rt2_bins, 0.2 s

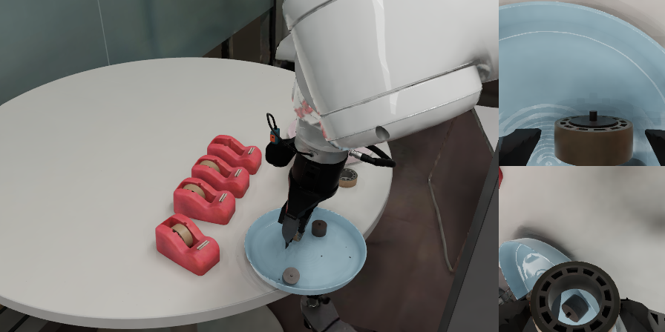R 311 -26 72, 15 74 -65, -61 -45 -65, 41. L 313 114 25, 17 -3 -98, -14 -99 0, 55. Camera 192 712 562, 26 -78 -57, -95 -32 0

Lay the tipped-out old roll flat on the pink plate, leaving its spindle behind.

0 150 124 131 127 136 121 255 128 128 128 128 128 128 58
